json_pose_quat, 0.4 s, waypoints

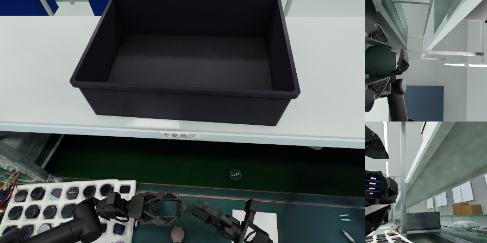R 318 -113 219, 41 87 26, 1 28 -96, 76. L 299 -60 237, 2 -98 19, -100 -2 2, 54. Camera 144 -139 1017, 53 9 -84, 8 -99 -6
{"right": {"position": [0.318, -0.113, 0.219], "rotation": [0.782, -0.587, 0.167, -0.130], "gripper": 0.076}, "left": {"position": [0.299, -0.060, 0.237], "rotation": [0.543, 0.459, -0.442, 0.546], "gripper": 0.054}}

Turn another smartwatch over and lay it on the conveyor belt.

{"right": {"position": [0.306, -0.102, 0.226], "rotation": [0.800, -0.559, 0.180, -0.122], "gripper": 0.077}, "left": {"position": [0.306, -0.052, 0.246], "rotation": [0.557, 0.433, -0.432, 0.562], "gripper": 0.013}}
